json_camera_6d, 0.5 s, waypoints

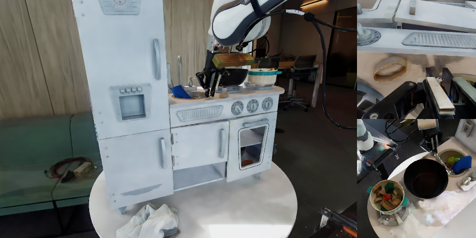R 121 -99 770, -8 80 59, -93 15 -32, 20. Camera 176, -4 -95 -32
{"arm": {"position": [0.121, -0.099, 0.770], "rotation": [0.349, 0.579, -0.737, -0.934, 0.151, -0.324], "gripper": 0.020}}

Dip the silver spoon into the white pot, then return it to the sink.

{"arm": {"position": [0.120, -0.099, 0.771], "rotation": [0.352, 0.578, -0.736, -0.933, 0.153, -0.326], "gripper": 0.004}}
